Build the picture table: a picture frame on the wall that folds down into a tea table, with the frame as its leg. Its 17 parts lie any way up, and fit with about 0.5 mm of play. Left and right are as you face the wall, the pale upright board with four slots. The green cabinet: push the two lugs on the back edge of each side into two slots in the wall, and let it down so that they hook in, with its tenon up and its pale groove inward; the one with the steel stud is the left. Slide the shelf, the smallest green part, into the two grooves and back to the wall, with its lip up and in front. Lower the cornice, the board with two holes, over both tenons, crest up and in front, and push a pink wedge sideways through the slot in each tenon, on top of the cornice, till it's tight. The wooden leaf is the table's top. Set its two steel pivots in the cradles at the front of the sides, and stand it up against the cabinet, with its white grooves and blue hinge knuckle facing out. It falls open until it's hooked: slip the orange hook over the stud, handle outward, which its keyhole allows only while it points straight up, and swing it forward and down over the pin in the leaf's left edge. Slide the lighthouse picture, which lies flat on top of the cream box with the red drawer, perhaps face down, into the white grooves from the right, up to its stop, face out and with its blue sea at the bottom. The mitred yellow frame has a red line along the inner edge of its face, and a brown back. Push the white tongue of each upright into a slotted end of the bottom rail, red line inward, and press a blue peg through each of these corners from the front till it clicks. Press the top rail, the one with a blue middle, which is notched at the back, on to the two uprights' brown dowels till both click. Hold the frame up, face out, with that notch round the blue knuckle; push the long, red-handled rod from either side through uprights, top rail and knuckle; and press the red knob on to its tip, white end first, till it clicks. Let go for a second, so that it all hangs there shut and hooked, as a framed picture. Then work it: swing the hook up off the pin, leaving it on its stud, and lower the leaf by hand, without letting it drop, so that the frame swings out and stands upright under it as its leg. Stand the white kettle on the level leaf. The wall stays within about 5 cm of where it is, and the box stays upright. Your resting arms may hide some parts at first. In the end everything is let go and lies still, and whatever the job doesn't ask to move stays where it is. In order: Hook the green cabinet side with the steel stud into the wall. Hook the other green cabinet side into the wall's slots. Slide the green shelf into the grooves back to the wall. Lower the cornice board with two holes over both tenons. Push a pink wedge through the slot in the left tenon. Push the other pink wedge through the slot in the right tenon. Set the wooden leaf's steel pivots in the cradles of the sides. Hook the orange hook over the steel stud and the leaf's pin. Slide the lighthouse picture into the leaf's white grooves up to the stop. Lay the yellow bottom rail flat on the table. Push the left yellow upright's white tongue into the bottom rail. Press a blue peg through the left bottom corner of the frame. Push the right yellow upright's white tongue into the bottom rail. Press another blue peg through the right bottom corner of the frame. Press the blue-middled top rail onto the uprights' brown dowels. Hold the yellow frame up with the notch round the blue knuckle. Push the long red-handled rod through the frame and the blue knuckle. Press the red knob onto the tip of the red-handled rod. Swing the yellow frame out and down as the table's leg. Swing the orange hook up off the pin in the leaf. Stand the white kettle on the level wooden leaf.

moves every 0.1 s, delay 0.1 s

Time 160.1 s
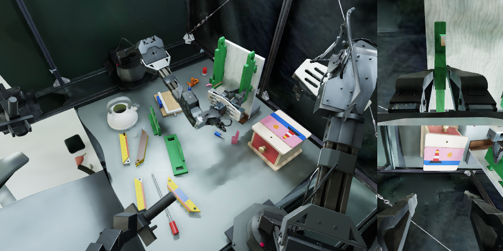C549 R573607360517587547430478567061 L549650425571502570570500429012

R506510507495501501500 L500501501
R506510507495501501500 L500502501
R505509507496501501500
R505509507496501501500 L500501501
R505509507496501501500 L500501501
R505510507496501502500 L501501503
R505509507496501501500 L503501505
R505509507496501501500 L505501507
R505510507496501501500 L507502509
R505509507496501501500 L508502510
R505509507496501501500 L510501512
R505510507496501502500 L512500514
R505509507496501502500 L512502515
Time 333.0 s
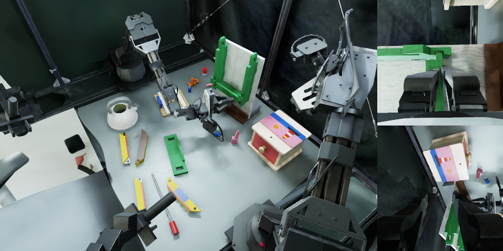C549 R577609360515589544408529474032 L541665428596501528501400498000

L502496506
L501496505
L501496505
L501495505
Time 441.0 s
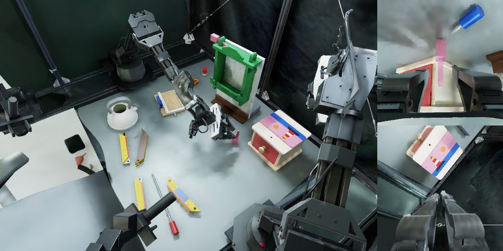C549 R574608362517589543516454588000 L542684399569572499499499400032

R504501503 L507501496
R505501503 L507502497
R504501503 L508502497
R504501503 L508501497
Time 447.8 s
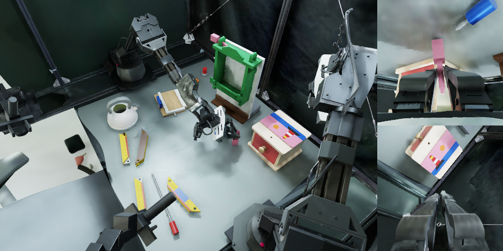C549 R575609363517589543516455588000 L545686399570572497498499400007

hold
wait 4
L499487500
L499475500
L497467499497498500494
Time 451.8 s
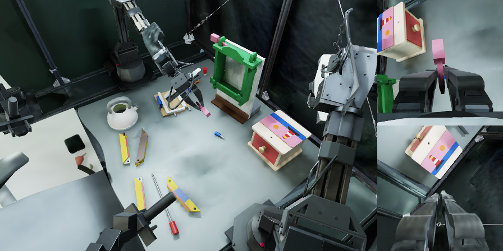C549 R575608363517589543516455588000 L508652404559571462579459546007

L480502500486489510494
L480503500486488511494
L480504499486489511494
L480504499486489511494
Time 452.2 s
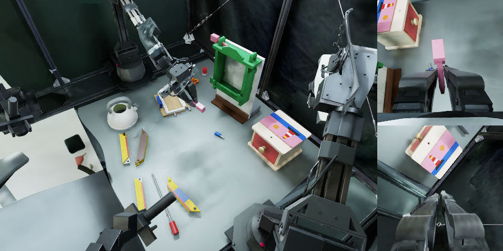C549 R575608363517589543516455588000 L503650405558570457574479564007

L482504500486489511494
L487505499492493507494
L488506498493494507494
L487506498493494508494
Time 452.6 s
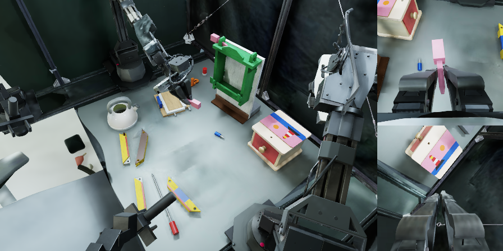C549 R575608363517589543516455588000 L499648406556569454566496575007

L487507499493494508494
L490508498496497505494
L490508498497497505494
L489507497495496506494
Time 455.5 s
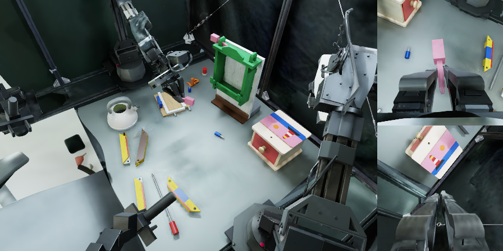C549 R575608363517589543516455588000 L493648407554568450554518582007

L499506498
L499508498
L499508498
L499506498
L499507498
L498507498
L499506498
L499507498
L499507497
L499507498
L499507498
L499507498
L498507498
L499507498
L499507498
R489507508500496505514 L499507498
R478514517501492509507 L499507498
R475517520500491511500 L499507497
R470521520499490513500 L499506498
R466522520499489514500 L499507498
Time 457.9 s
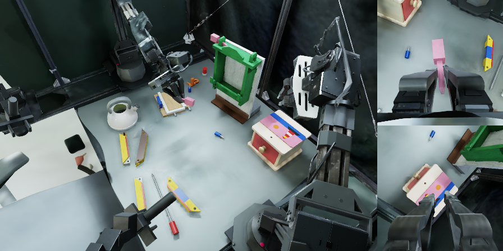C549 R557617375484588545511456589011 L493648407554568450554517582007

R465516513499492515505 L499505499
R461516513500492516505 L499505499
R466514511500493514500 L499505499
R464513510499494516506 L499505499
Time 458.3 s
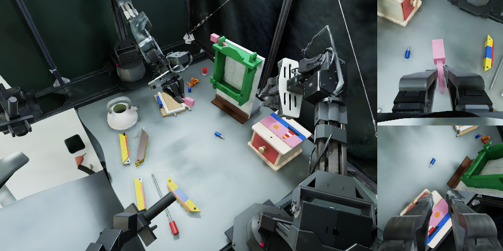C549 R546621380466583543511458590016 L493648407554568450554517582007

R461512511499494518506 L499505499
R467510508499495515500 L499504498
R465510508498496516505 L500503499
R462510509498497519505 L500503499
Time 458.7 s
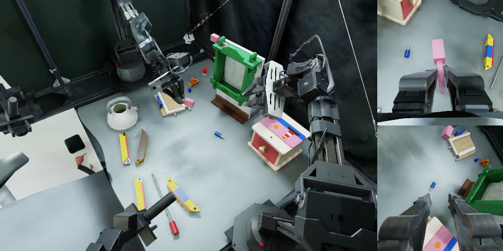C549 R535624384450576541515461591023 L493649407553569451554517582007

R469508506498497515500
R469508506498498517506
R465508508497499520505
R461510510495501523508
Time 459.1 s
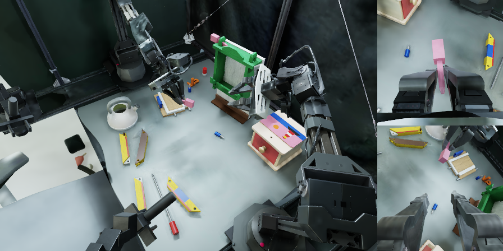C549 R525627388434565539521466592030 L493649407553569451554517582007

R461509510494502523506
R465510510493505523505
R468510510493506523500
R472513510492508521500
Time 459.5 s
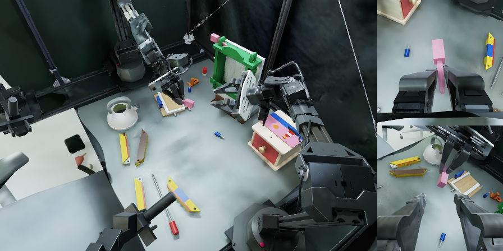C549 R513630393421548539533480592037 L493650407553569451554517582007

R475514511490509520500
R480516510489510518500
R484515507490509515500
R488514505492508512500
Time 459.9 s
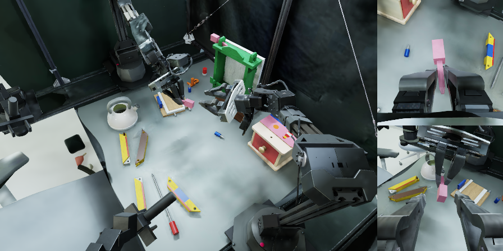C549 R507636398418536544546498589037 L493650407553569451554517582007

R490512502493506510500
R493511501494505508500
R494509499495504506500
R495508499495504505500
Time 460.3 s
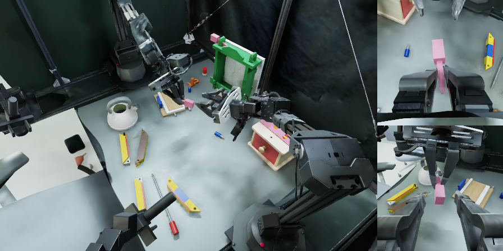C549 R506639401418532548553508584037 L493650407553569451554517582007

R495508498496503505500
R494508498496503505500
R494508497496502504500
R495504496497501503500
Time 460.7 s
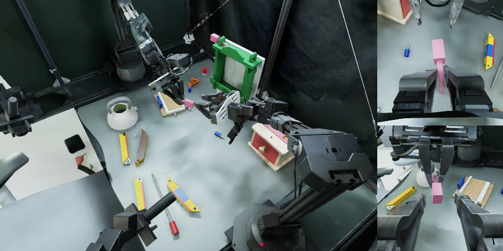C549 R505642402419531551556514581037 L493650407553569451554517582007

R496501495
R497501495
R497501495
R497500495
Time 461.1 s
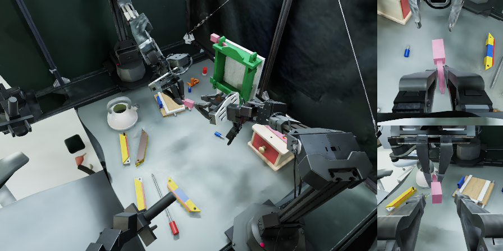C549 R505643402420531551557515581037 L493649407553569451554517582007

R497500495
R497500495
R497500495
R497500495
R497500495
R497500495
R497499496
R499498498
R499497499
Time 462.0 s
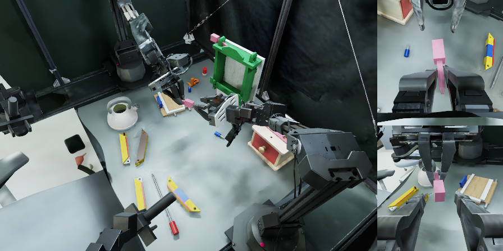C549 R504643401419531550556516581037 L493649407553569451554517582007

hold
hold
R500498500
hold
hold
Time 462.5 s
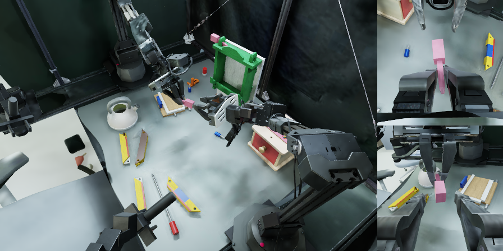C549 R504643401419530550556516581037 L493649406553569451554517582007

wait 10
R498505501
R496510502501501501500
R494513501
R494514501500500501500
R496512501
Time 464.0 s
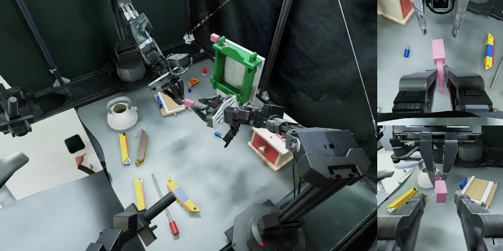C549 R502645401419528551556514581037 L493649406553569451554517582007

R498509500
R499506500
R500505500
R499505499
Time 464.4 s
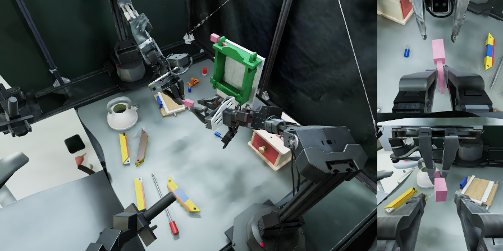C549 R502646401419528551556514581037 L493649406553569451554517582007

R502500499
R505496499498500499500
R504496499
R504496501
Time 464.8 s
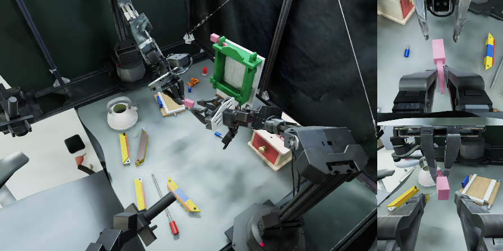C549 R502646400418530550556515582037 L493649406553569451554517582007

R505497504
R504498504
R504497504
R503497504
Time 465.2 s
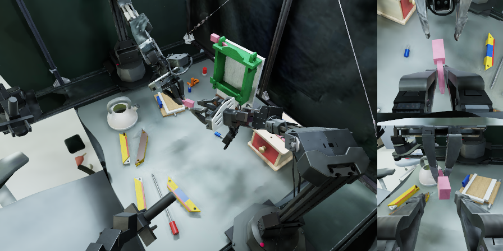C549 R502646400419530550556515582037 L493649406553569451554517582007

R503498504
R503498503
R503497504
R503497504
R503497503
R503498504
R503498504
R503497504
R505495505
R506493507500502502500
R505493507
R504493507
R503493506
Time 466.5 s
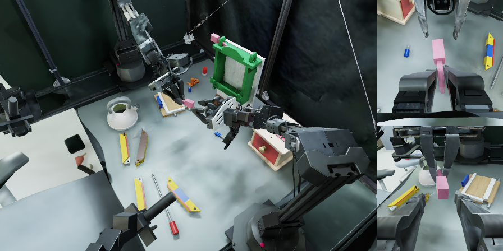C549 R502646400419530550556516581037 L493649406553569451554517582007

R503494506
R504495505
R502497504501500500500
R502497504
R502496504
R503496504
R503496505
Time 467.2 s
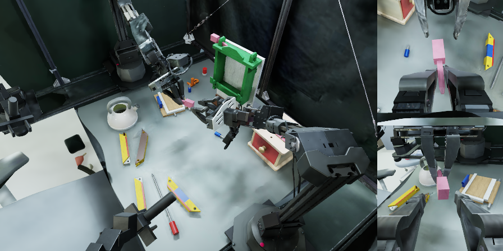C549 R502646400418530550556516582037 L493649406553569451554517582007

R502496505
R503496505
R502496505
R503497505
R503496505
R502496505
R503496505
R503496505
R503496505
R502495505
R503496505
R503496505
R503495505
R503496505
R499497508
R495499509
R496499509
R493499508
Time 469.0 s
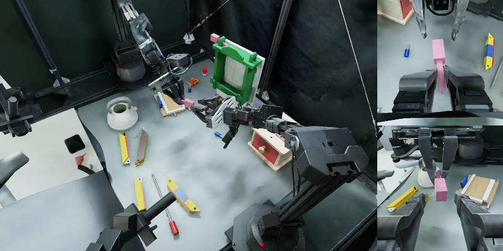C549 R501646401419529550556516581037 L493649406553569451554517582007

R493500509
R493501509
R492501508
R492500508
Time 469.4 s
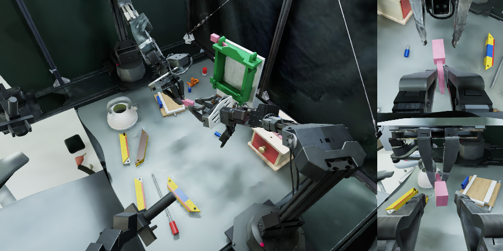C549 R499646403419529551556516581037 L493649406553569451554517582007

R492500508
R494501507
R497500506
R499498506
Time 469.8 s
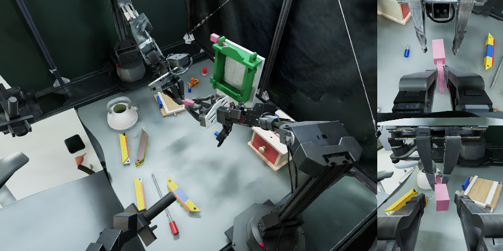C549 R497647404419529551556516581037 L493649406553569451554517582007

R499498505
R499498504
R499498504
R499499504
R499498504
R499498504
R499498504
R499498504
R499498504
R499497504
R499498502
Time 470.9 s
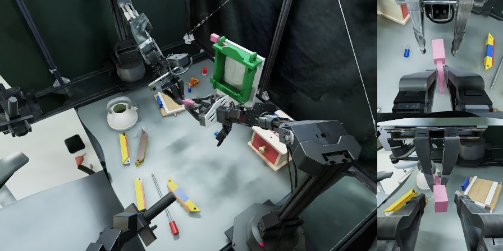C549 R497647405419529551556516581037 L493649406553569451554517582007

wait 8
R498500499
R497500498
R497500498
R499501499
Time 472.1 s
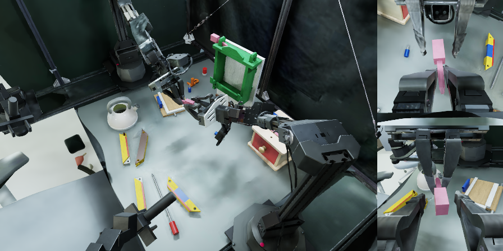C549 R496646405419529550556516581037 L493649406553569451554517582007

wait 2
R503500501
R504500502
R504500502
R504499502
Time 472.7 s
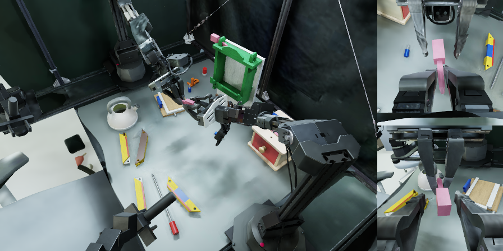C549 R496647404418529550555515582037 L493649406553569451554517582007

R504500502
R504500503
R504500503
R504500503
R505499503
R504499503
R504499503
R504499503
R504500502
R504500502
R504499503
R504499503
R504500502
R505499503
R504499503500502500463
R504499503500502500463
R504500502500502500477
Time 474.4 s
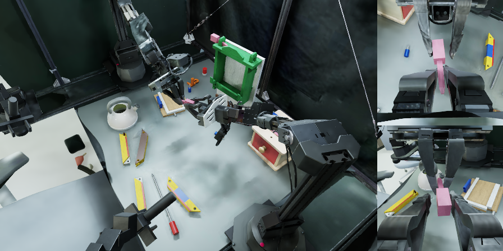C549 R496647405419529550556515581016 L493649406553569450555517582007

R503499502500501500485
R503501501499501500485
R503499502500501500485
R503499501
R503499501
R503499501
R504500502
R503500502
R502499501
R502499501
R502499501
R503500501
R503500501
R502499501
R503500501
R502499501
R503500501
R502499501
R502499501
R502500501
R502499501
R503500501
R502499501
R503500501 L500499500500500500524
R503500501 L499500500500501500524
R503500502 L500500500500500500517
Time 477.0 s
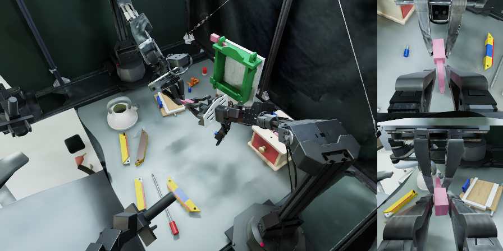C549 R496647405419529550556515581016 L492650406553569451554517582027

R502499501
R503499501
R502500501
R502499501
R502500501
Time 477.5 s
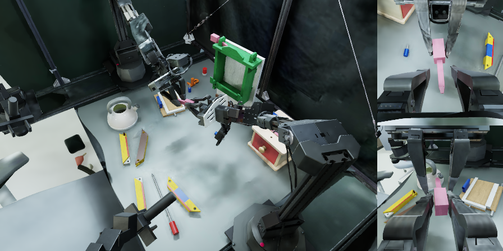C549 R496647405419529550556515581016 L493649406553569451554517582029

R503500501
R503500501
R502499501
R502499501
R502499501
R503499501 L496493504
R502499501 L492489508
R502499501 L490486511
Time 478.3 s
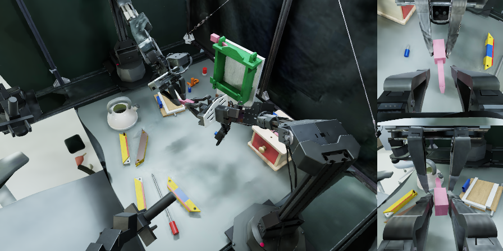C549 R496647405419529550556515582016 L492647408554569451554517583029

L486487511
R503500501 L485487510
R503499501 L485487510
R503500501 L489493506
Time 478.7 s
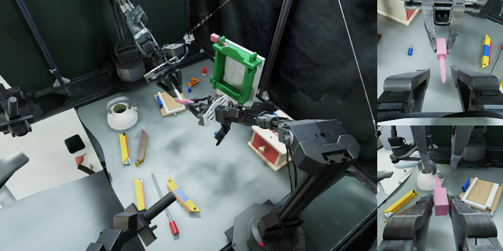C549 R496647405419529550556515582016 L489642412554568451553518583029

R503500501 L493498502
R503499501 L495502500
R502499500 L496503500
R502499501 L497502499
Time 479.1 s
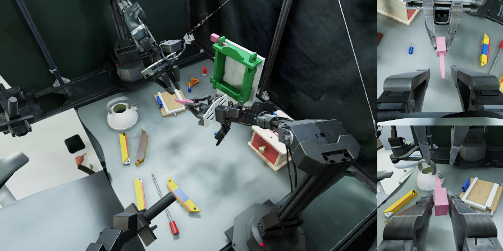C549 R496647405419529550556515582016 L487641412553569451554517583029

R502500501
R503500501
R502499501
R503500501
R503500501
R502499501
R502498501
R502499501
R502499501
R502500501
L481489500499501503500
R502499501 L463478500499502506500
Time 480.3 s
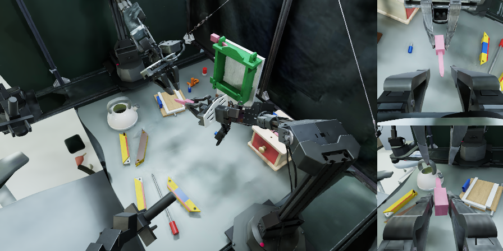C549 R496647405419529550556515582016 L486641413552570451554517582029

R502500501 L455473501499503508500
R502499501 L458472501499503508500
R503499501 L465475503499503507500
L466477505500503507500
